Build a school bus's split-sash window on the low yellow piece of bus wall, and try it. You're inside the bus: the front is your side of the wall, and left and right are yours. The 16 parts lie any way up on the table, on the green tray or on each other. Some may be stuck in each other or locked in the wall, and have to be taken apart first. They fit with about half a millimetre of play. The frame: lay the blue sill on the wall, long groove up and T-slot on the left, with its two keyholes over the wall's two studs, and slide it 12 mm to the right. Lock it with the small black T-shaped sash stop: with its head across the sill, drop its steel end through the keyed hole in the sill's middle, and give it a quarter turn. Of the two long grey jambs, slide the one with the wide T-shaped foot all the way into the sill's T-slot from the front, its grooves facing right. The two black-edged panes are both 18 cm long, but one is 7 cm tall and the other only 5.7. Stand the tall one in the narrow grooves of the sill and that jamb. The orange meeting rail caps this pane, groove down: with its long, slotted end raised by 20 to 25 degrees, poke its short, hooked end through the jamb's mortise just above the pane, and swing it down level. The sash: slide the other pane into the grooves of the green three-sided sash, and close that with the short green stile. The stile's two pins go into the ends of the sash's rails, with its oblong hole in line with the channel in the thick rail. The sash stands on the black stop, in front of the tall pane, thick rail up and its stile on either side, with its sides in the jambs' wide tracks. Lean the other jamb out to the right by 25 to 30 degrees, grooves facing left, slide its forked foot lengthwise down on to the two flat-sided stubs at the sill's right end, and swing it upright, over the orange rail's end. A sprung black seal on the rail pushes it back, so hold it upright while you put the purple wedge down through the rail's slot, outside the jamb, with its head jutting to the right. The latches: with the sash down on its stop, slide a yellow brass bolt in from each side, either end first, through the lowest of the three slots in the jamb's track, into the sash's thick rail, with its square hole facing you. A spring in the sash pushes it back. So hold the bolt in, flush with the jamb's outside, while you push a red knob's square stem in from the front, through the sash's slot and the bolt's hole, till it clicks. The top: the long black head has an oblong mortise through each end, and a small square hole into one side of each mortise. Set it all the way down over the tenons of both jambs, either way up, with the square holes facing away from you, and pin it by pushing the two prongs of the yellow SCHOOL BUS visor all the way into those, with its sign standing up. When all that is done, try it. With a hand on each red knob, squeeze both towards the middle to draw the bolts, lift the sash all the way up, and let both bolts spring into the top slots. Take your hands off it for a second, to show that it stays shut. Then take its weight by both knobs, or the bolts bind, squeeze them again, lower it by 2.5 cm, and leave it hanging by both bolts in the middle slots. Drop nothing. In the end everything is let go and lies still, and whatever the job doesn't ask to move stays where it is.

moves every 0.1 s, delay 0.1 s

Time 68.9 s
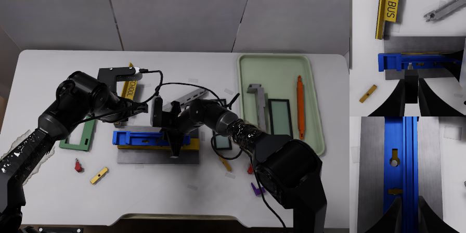C568 R495719320450587502501499600015 L470682322512598518599488498012

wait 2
R500500499
R499502498499500501490
R499502498
R500501499
R499501499
R499501499
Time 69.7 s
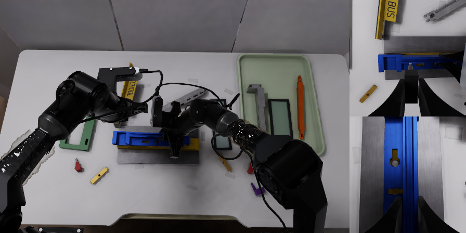C568 R495719320450587501501499600015 L470682322512598518599488498012

R499501498
R499501499
R499501499
hold
R498501499
R498501499
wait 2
R500502499
R500504500
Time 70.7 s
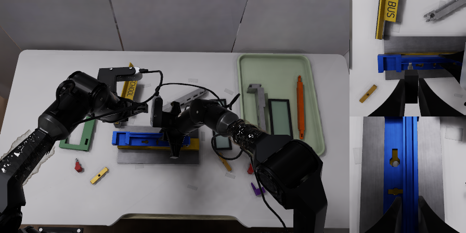C568 R494718320450586501501499600015 L470682322512598518599488498012

R500504500
R500503500
R500503500
R500503500
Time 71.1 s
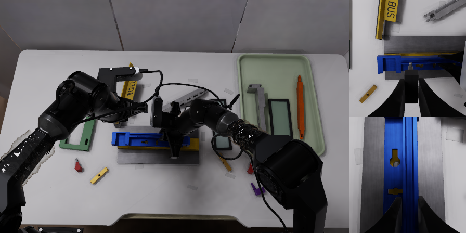C568 R494719320449586501501500600015 L470682322512598518599488498012

R501503500
R501503500
R500503500
R500503500
R500503501
R500503501
R500503501
R500503501
R500503501
R500503500
R500502500
R500502500
R500502500
R500502500
R500502500
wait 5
R501500501
R501501502
hold
hold
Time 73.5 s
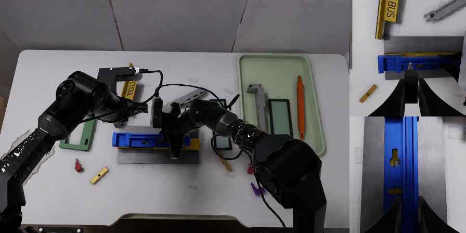C568 R494720319450586500501500600015 L470682322512598518599488498012

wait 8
R499501501
R500504501
R500506500
R500506500
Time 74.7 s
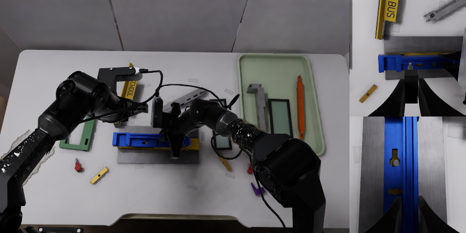C568 R494720320450586500500500600015 L470682322512598518599488498012

R500505501
R500504500
R500503500
R501502499
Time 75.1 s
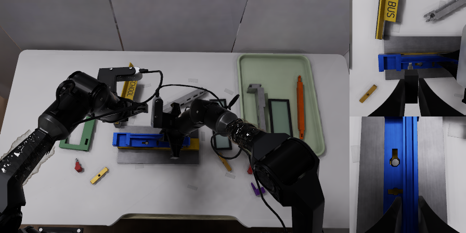C568 R494721320449586500501500600015 L470682322512598518599488498012

R500502500
R500502500
hold
R500504500
R500507500
R500507500
R501505500
R501503500
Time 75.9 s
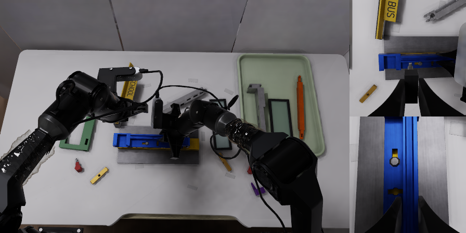C568 R494723320449586500500500600015 L470682322512598518599488498012

R501502500
R501502499
R501502499
R501502499
R501502499
hold
